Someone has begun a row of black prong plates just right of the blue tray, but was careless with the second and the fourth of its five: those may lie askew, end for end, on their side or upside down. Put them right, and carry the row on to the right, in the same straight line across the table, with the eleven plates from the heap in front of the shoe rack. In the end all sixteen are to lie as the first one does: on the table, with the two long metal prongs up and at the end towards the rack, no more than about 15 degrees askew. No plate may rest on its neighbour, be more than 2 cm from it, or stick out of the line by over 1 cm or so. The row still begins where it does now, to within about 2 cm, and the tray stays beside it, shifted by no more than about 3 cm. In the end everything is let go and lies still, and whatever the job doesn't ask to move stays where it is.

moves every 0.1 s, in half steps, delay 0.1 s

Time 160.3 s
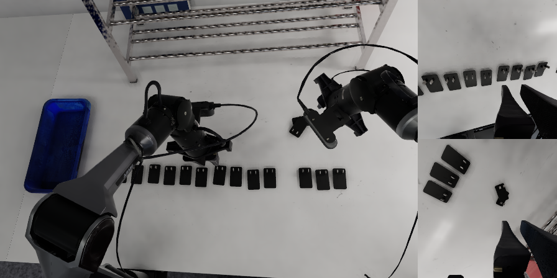C565 R544678337489595528443471577026 L478688316520598493598479492026

hold
hold
hold
hold
R469528492493488476508 L462500506
R437558484487476451508 L426500510
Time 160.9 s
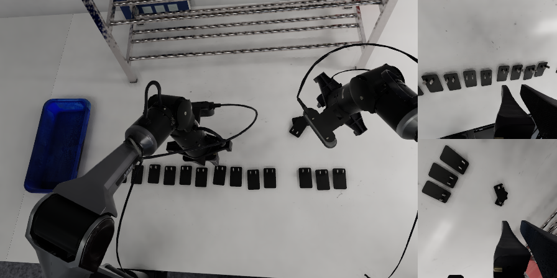C565 R543678338490595529442471576030 L476688316520598493598479492026

R413572477490470428505 L404500507
R412572475497470416500 L400500502
R449542485503482440500 L436500496
R486516495504492468500 L469500492
R510500501503500486500 L494500492
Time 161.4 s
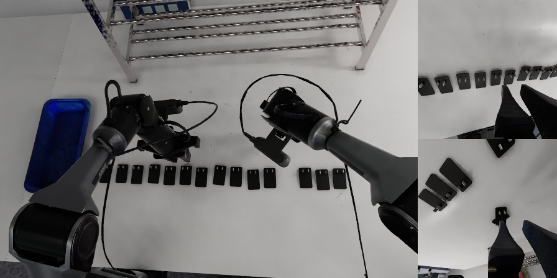C565 R526690334522594526423500564034 L460688318521598495598479494026

R514496503502500492500 L500500492
R512498501502500494500 L502500492
R510500501 L502500492
R508500500 L500500494
R506502498 L500500496
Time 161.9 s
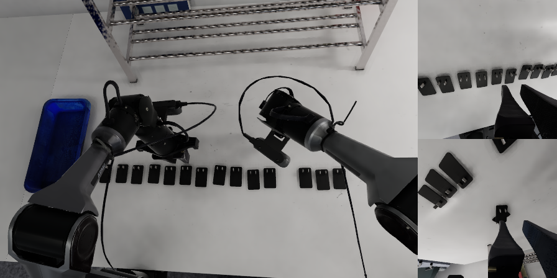C565 R527689334525593528423502564034 L460688318520598494598479492026

R504502498
R502502498
R502502498
hold
hold
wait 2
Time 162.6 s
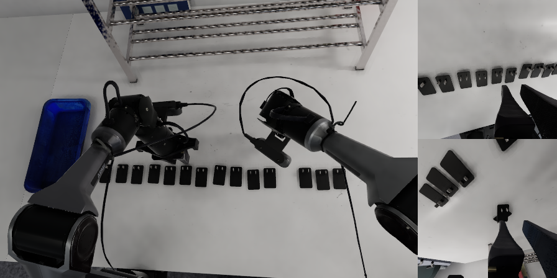C565 R528690334526592528423503564034 L460688317520598494597479492026

hold
R506516502498502496500
R512532503496504494500
R516550507496502494500
R519560513
R513556517
R507546520
R501536514
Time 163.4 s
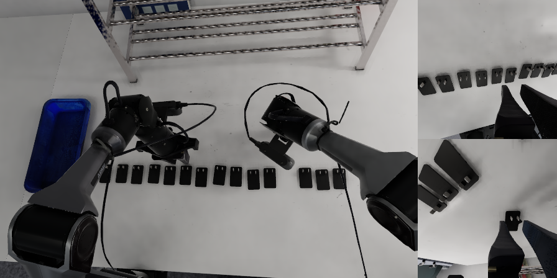C565 R532699335530592524424508564034 L460688317520598494597479492026

R497530510
R496520506
R496512504
R496506504
R498504504
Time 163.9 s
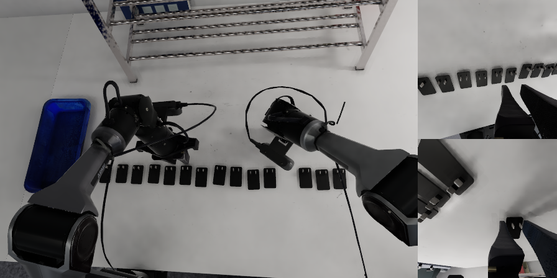C565 R532703336530592525424507564034 L460688317520598494597479492026

R498504504
R496504504
R498504504
hold
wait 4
R500500500500500502474
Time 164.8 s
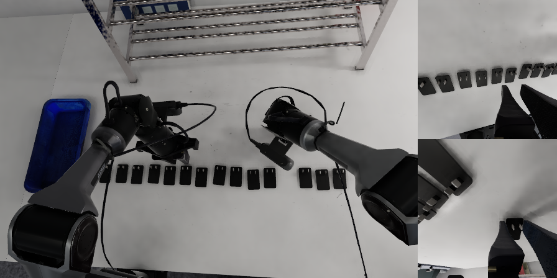C565 R532703336530592525424507564034 L460688317520598494597479492026

R500500500500500502474
R500500500500500500487
R500500498498500500495
R500500498498500500495
R500500498500500500495
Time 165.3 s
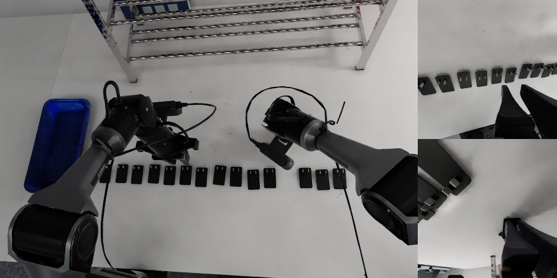C565 R532703337529592525424506564014 L460688317520598494597479492026

R498500498500500500504
R498500500
R500480500
R498462500
R495442490503524510500
R491428480507546520500
R486442469512576531500
R482462461512594539500
R480482457512604541500
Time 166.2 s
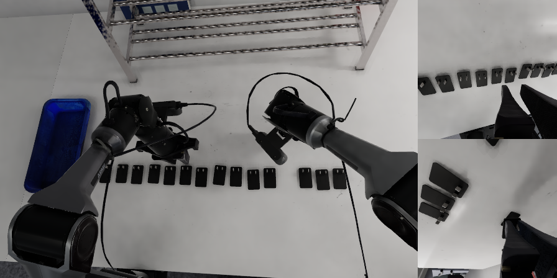C565 R531694334526594522444496583014 L460688317520598494597479492026

R479492453510608541500
R479498451508610538500
R479496453508610538500
R479496453506612536500
R479494453504612536500
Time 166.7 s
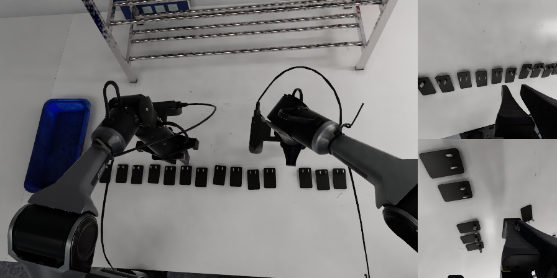C565 R526694325515598513528483595014 L460688317520598494597479492026

R479494455504612534500
R479494455504612534500
R479494455502612532500
R479494455500614530500
R479494455498614528500
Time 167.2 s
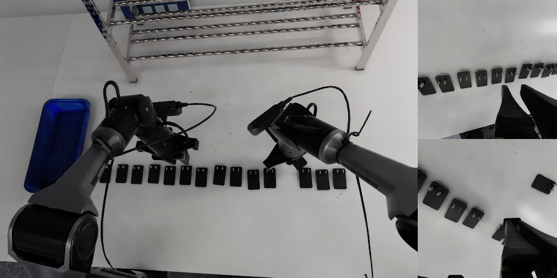C565 R523693318505600509589492544014 L460688317520598494597479492026

R479492455495614526500
R484494469497576518500
R489494483499540510500
R492494492500512504500
R494494496
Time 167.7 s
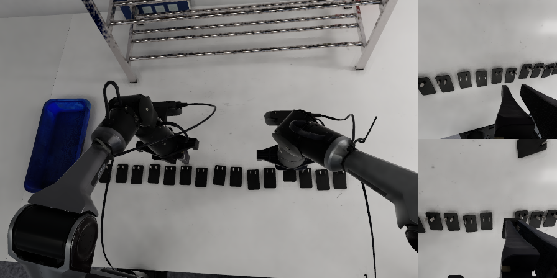C565 R521693313499600507600501496014 L460688317520598494597479492026

R494494496
R494494496
R496494498
R498496498
hold
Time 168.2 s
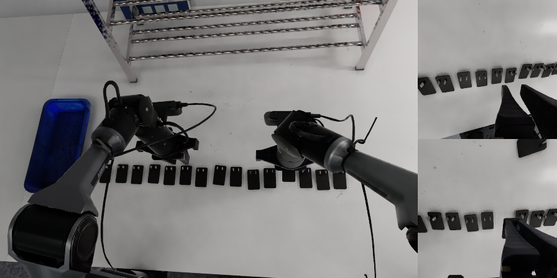C565 R520692313498600507600502496014 L460688317520598494597479492026

hold
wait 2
R500524500498498500500
R502546502
R502554502
R502556502496496500500
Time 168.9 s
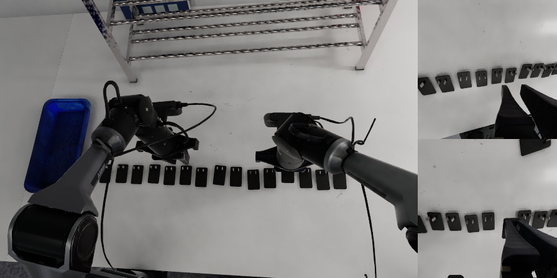C565 R520696313497600507600503496014 L460688317521598494597479492027

R502546502
R502538502
R502526500
R504518502
R504512502
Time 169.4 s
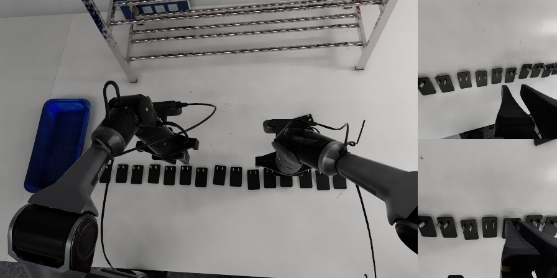C565 R519701313497600506600504497014 L460688317521598494597479492027

R506512502
R506512502
R506510502
R504508500
R502504500
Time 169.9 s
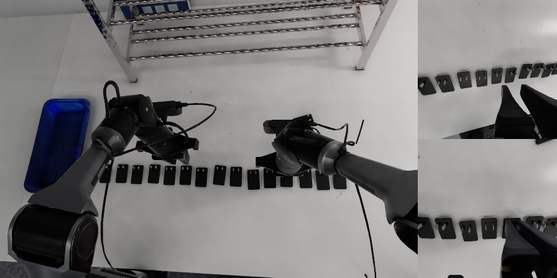C565 R520702313497600506600503497014 L460688317521598494597479492027

hold
hold
hold
hold
R500500500500500500514
R500500500500500500513
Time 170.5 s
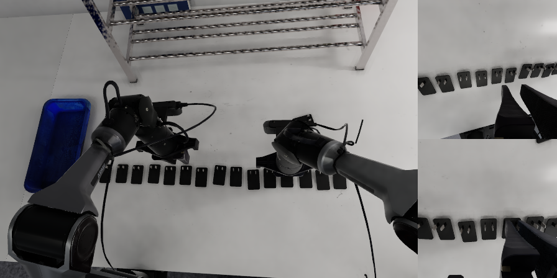C565 R520703313497600505600503498019 L460688317521598494597479492027

R500500500500500500507
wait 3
R500486500
R500470502
R502442506500508502500
R505416512500518508500
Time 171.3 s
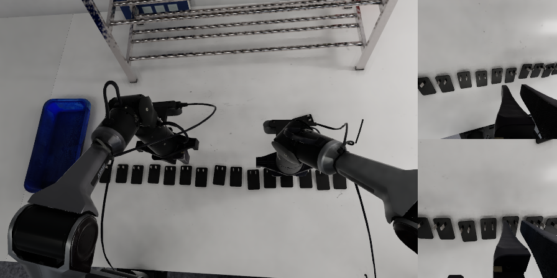C565 R520701313497600505600503497026 L460688317521598494597479492027

R514410529501548520500
R524416543498576532500
R533432554496594538500
R535442560496598542500
R538446562496598542500
